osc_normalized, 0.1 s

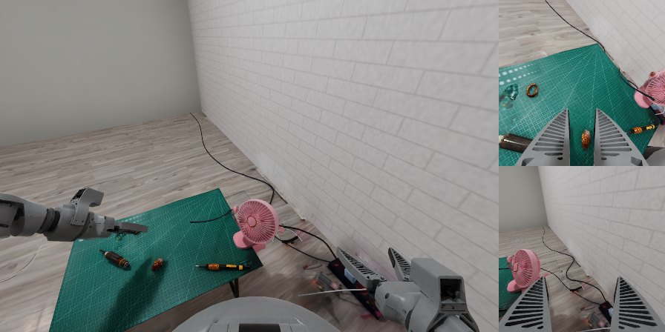R 345 -265 240, 93 1 -37, 1 -100 -1, 119. L 490 402 137, 52 -38 -76, -15 -92 36, 46. Base. Camera 39 23 691, 84 0 -54, 1 -100 1

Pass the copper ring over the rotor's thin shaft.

[0.000, 0.000, 0.000, 0.000, 0.000, 0.000, -1.00, 0.034, 0.051, -0.081, 0.075, 0.061, -0.024, 0.23, 0.000, 0.000, 0.000]
